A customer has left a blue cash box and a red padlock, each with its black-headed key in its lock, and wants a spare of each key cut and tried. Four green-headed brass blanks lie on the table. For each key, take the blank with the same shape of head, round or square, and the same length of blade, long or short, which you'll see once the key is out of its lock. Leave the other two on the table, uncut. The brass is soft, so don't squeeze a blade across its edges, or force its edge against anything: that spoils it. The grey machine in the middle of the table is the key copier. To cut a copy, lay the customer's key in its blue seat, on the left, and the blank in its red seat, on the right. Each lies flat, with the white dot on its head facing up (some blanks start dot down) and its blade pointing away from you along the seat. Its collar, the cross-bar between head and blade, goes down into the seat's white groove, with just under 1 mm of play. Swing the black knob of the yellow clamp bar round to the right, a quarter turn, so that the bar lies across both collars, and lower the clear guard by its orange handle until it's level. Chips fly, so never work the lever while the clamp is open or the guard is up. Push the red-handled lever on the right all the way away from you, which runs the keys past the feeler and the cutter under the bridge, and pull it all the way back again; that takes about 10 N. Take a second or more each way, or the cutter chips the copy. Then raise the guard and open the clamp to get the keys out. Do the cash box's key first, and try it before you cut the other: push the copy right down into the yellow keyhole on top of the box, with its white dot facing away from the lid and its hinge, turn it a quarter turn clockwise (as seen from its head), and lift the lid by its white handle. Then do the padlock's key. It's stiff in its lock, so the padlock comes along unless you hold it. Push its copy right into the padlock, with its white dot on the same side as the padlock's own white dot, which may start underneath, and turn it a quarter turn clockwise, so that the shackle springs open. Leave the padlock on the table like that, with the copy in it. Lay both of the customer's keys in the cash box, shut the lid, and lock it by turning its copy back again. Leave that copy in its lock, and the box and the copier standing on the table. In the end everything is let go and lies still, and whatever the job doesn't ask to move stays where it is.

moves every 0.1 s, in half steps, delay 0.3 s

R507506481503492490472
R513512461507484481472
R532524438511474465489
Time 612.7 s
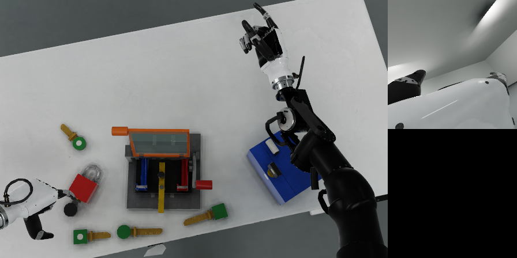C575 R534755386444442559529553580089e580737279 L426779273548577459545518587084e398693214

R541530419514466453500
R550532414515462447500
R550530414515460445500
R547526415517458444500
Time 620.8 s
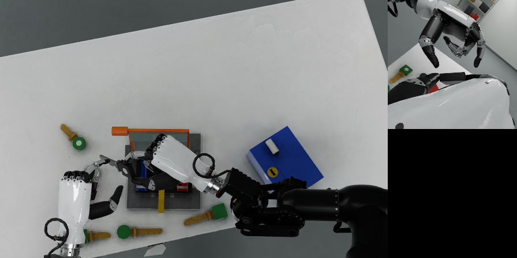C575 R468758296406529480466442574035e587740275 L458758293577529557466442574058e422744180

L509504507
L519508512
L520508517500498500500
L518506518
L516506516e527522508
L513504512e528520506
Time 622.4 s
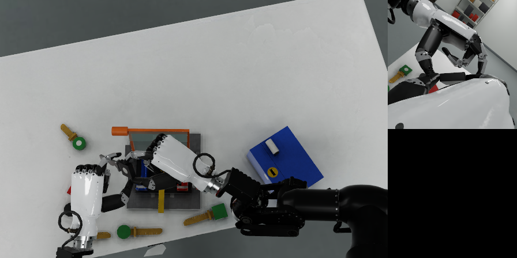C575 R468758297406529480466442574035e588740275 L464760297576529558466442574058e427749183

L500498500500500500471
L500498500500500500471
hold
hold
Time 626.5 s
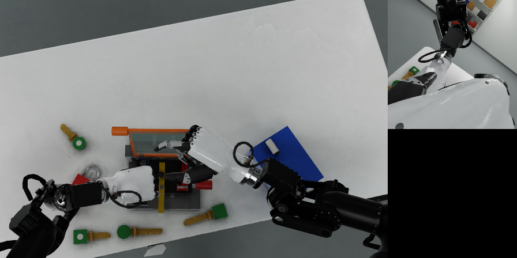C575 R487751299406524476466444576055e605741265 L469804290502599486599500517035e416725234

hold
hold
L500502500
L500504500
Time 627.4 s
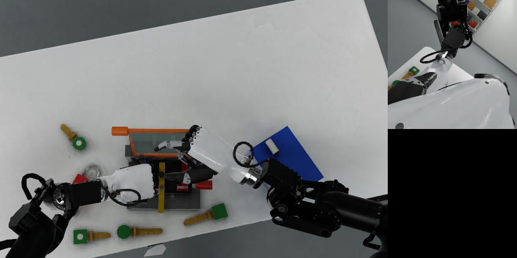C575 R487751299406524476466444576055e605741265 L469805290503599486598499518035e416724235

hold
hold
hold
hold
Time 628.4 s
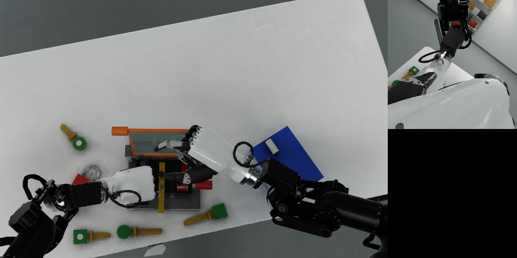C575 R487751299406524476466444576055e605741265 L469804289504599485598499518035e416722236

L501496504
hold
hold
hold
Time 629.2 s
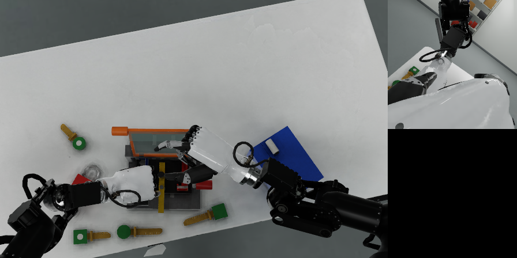C575 R487751299406524476466444576055e605741265 L469804289504599485598499518035e415720237

L500506502
L502506500e510484519
L502508500500502502490e509478521
L500498514
L503500508
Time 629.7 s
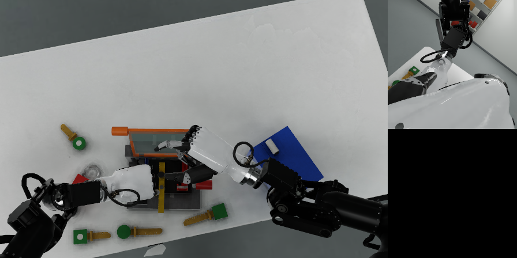C575 R487751299406524476466444576055e605741265 L468805289504599484598499519035e416720238

L501504504
L502506502e510488515
L502504500e510484517
L500500500500500500490
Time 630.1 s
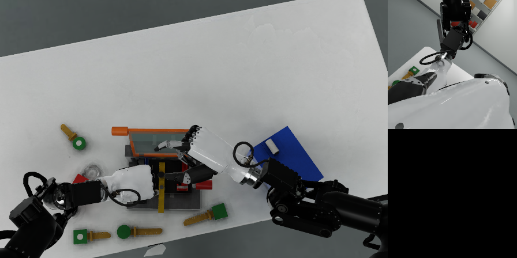C575 R487751299406524476466444576055e605741265 L468806290502599485598500518035e417717240

L500500500
hold
hold
L500492498
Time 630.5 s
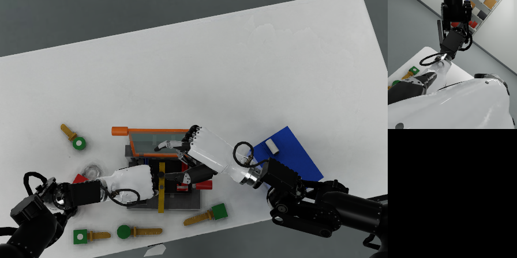C575 R487751299406524476466444576055e605741265 L467806290503599485598500518035e418716242

L500482498
L500486502
L499494504
hold
hold
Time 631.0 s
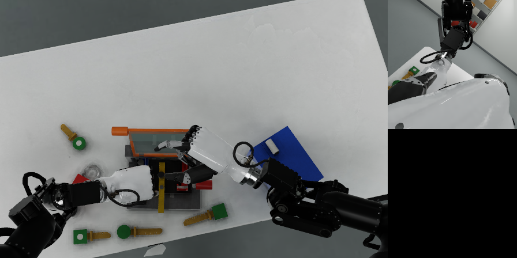C575 R487751299406524476466444576055e605741265 L467805290503599484598500518035e417715242

hold
L502500502500502500490
L502504500
L504504501
L504506501
L502508498
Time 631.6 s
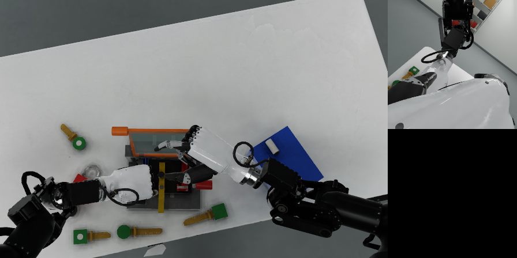C575 R487751299406524476466444576055e605741265 L467805290503599484598500518035e417715242

L502508496
L502508496e509496509
L502508498e511496511
L504504502
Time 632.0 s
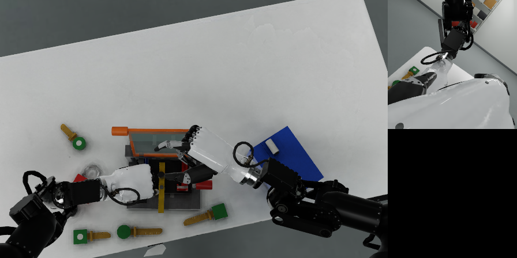C575 R487751299406524476466444576055e605741265 L468805290503599484598500518035e418715243

L502506500
L502506498
L500508498
L500510498
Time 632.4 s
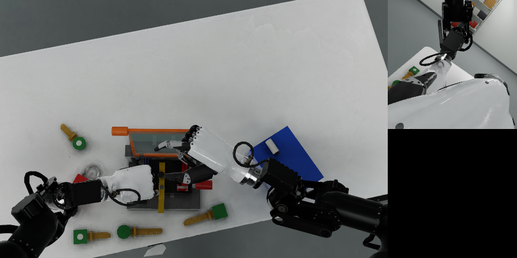C575 R487751299406524476466444576055e605741265 L468806290503599484598500518035e419715244

L501508496
L500504498
L500504498
L500504498
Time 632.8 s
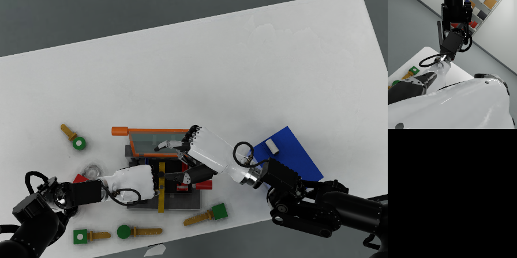C575 R487751299406524476466444576055e605741265 L468807290503599485598500518035e420715244

L500504498
hold
hold
hold
hold
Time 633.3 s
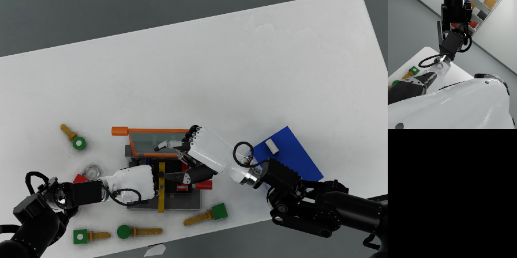C575 R487751299406524476466444576056e605741265 L468808290503599484598500518035e420716244

L500500498498500502515
L500500498498500502515
L500500500500502500511
hold
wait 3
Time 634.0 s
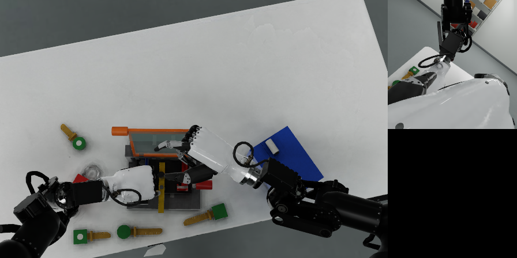C575 R487751299406524476466444576056e605741265 L468808290503599484599500517039e420716244

R513514496499500496500 L500476502
R525528491495500489500 L499454506
R547556482490502483500 L502418512495486489500
R563572478489504478500 L506394513488472482500
R574586471487512472500 L513396508477460473500
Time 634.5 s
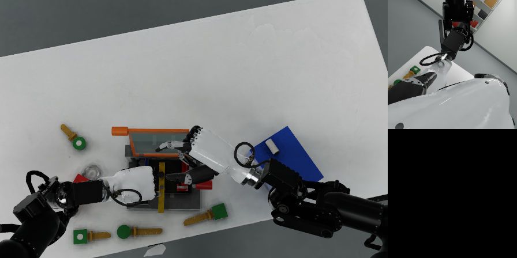C575 R488752298406526476465446576056e607740264 L469805290502599483599500517039e419714244

R579590468488518470500 L524402503470452466500
R580592462484522472500 L537416495460456465500
R578592462482524471500 L547420496456460464500e489482491
R573594463480520471500 L559426494451468461500e500492502
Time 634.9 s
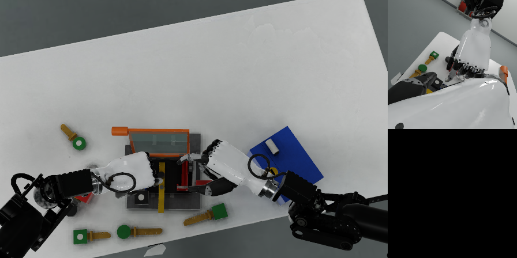C575 R500767294411539479462457582056e615737259 L473786291524593473591488540039e413706240

R571596467476516471500 L565428494451474461500
R568598473476512471500e514498474 L571432499449478459500
R564600474476508471500e509502481 L570436501447482459500
R547594482481506475500 L561436512447488455500
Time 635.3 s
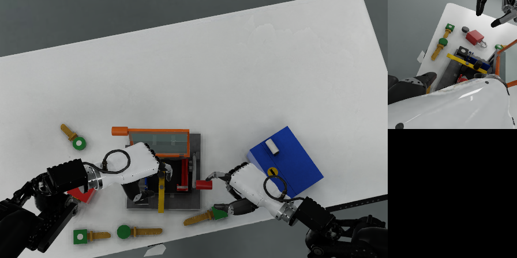C575 R515786287418555486468477592056e622734251 L484769290558569456571484569039e411703238

R528582486484504482500 L556434519448490451500
R501560490491502491500 L547444528456492454500e532556516
R483542494 L539452527463496459500e535558513
R484518496 L526470519472496468500
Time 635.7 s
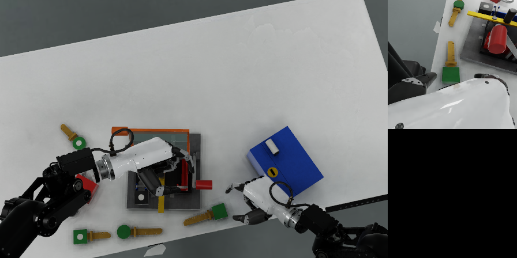C575 R527805282429567480471497596056e622735248 L497754292580525446558493581040e414708241

R494504499 L520478515481498477500
L511488509489498489500
L505498505e504514499
Le501510496
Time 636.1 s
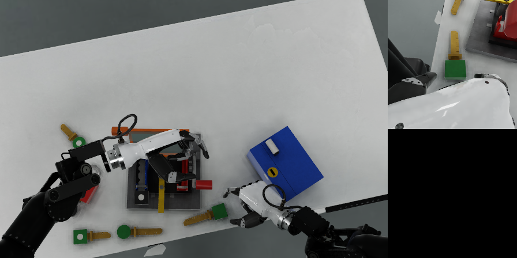C575 R525812281430569479471500596056e619739248 L504744297584490447553498584040e420716244

L500506498
L498504500
hold
hold
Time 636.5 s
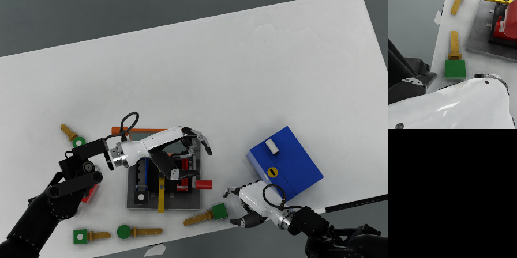C575 R525812281430569479471500596056e619739248 L505743298584485447553498585040e422719244

hold
R490508497
R481518493
R475520491
R475520491
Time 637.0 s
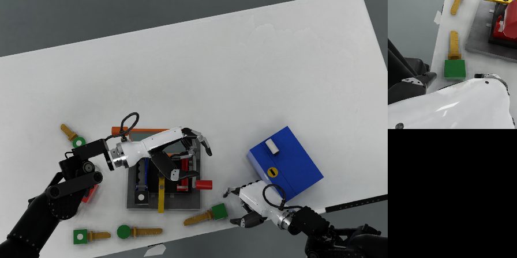C575 R525813281430569479471500596056e619740248 L505743298584486447553498585040e422719244

R479516493
R482514496
R492506499
hold
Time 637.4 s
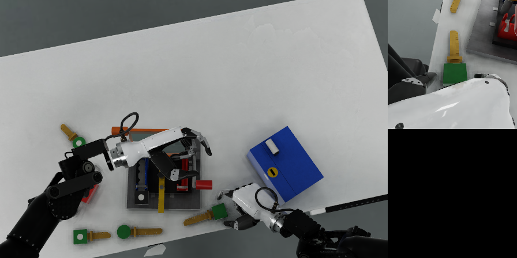C575 R521817280431569479471500596056e616744248 L505743298584486447553498585040e422719244

hold
hold
R498500500500498502460
R498500500500498502460
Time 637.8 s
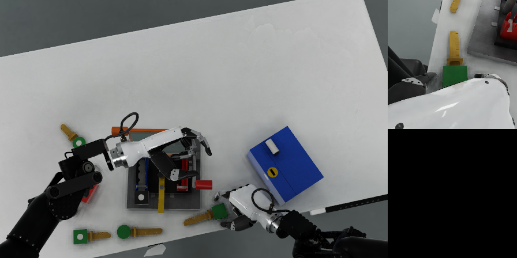C575 R519818279430569479471500596056e614745248 L505743298584486447553498585040e422719244

R502500502500500500465
R502500502500500500470
R502500500500500500470
R500500500500500500470
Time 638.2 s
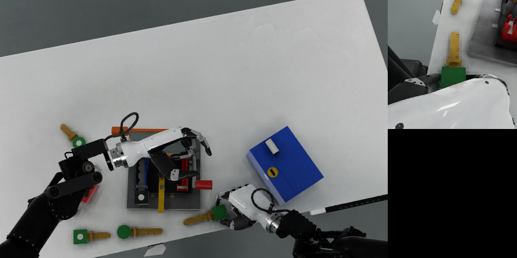C575 R519818279430568479470500596034e614745248 L505743298584486447553498585040e422719244

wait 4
R500480500 L502498498503500492488
R500460500 L503496494506500485488
R507426495487494504490 L520494484504500482495
R518406488477488507490 L535490476504500484500e507544481
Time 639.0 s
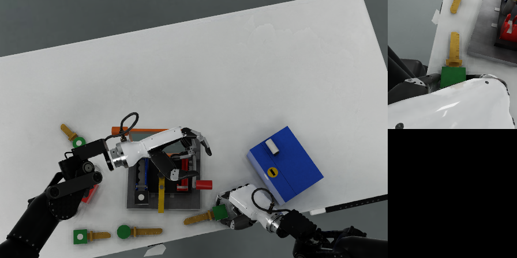C575 R519817279430568479471500596034e615744249 L505743298584485447553498585039e422719244

R532394490462484513490 L538488473501500490500e503540478
R541396483447482517490 L532500472
R539388493451492522490 L518498484
R533384494452500526490 L504496497
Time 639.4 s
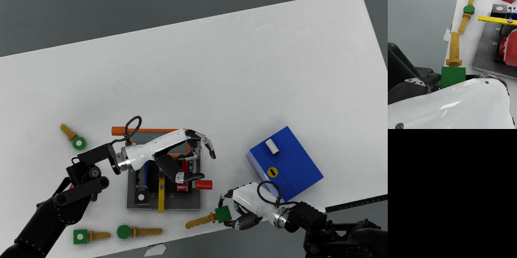C575 R521803276429561464465513593035e621735251 L509741296583480447551489585034e423724242

R525384493456506529490
R520384499458514531490 Le505520491
R512384504455516533490 Le507524489
R507388509451514534490 L505506495
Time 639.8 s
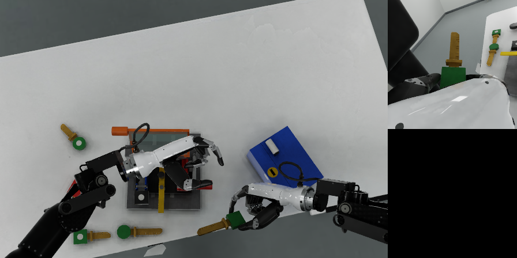C575 R527779272422527443455540580035e628718252 L512741293582478448551489585034e423727240

R494394529447512531490
R484402548444512529490 L500494502
R472426557451508524490
R468448558457504517490 Le507520489
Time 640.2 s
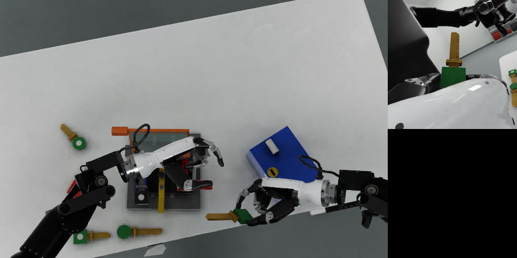C575 R528754274415486450451556567035e631710250 L512741293582478448551490585034e423729239

R472466547468502512490 Le509522489
R478474533479500509490 L502506496
R488488515489500505490
R494496503 L498496502
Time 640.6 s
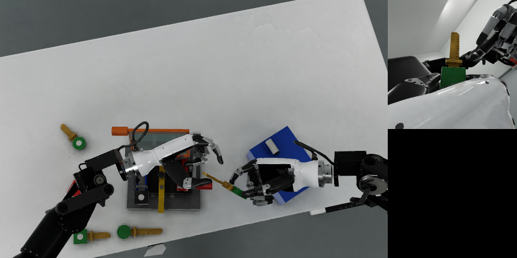C575 R524740285416458466446569548035e628713255 L512740293582478448551489585034e424730238

hold
hold
hold
hold
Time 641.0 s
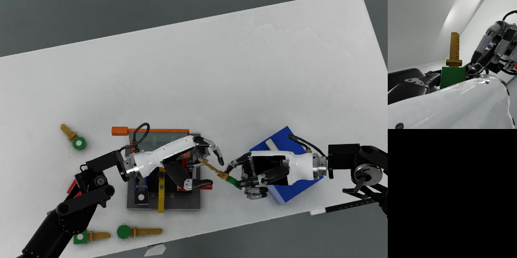C575 R521738289417453469444571544035e627715257 L512740293582478448551489585034e424731238

hold
hold
L509498495
L518494488
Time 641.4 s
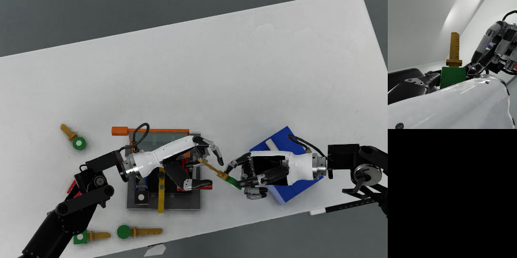C575 R521738289417453469444571543035e626715258 L512741293582478448551489585034e424732237

L522490487
L520492488
L515494490
L513494492498500500500
L506496497
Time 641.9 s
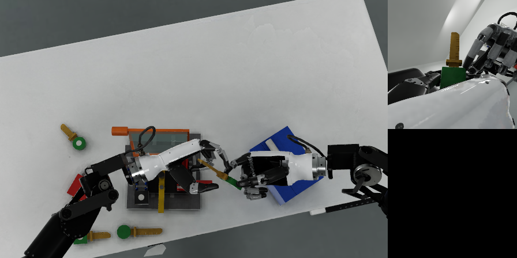C575 R521738289417453469444571543035e626715258 L515740291582478447552489585034e424733237

hold
hold
hold
hold
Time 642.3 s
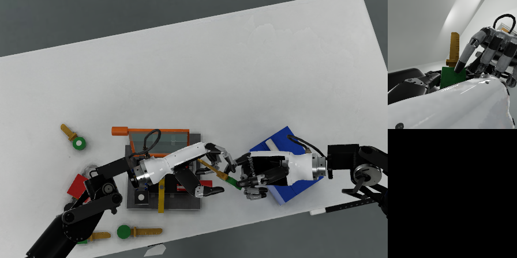C575 R521738289417453469444571543035e626715258 L517739289582478447552490585034e424733236

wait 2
L500500502500500500469
L500500500500500500469
L500500500500502500494
L500500500500500500494
L500500500502500500494
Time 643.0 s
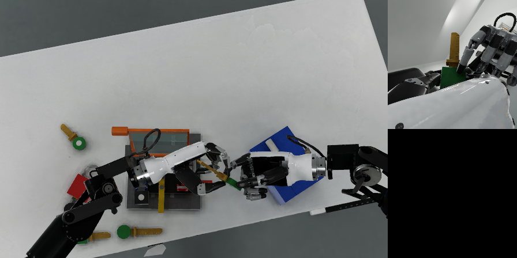C575 R521738288417453469444571543035e626715258 L517739290582478448551490585010e424733236

hold
hold
hold
hold
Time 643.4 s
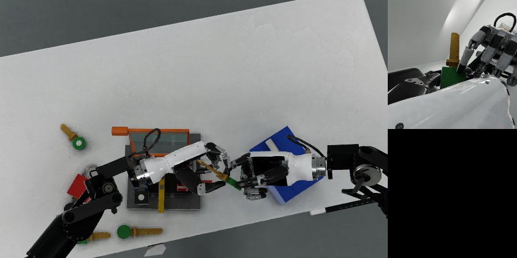C575 R521738288417453469444570543035e626715258 L517739290582478448552490585010e424733236

R502500500500500500528
R502500500500500500528
R500500500500500500519
R500498498500500500506
R500500498
hold
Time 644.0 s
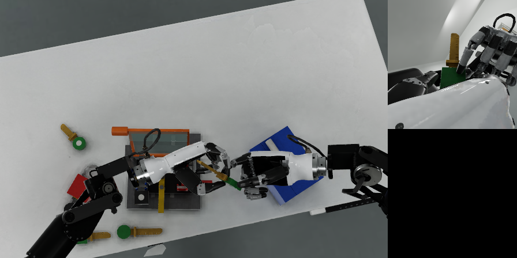C575 R521738289417453469444571544050e627715258 L517739290582478447552489585010e424733236

hold
R515510506
R533518510
R533542508483514506500
R528562502466526514500
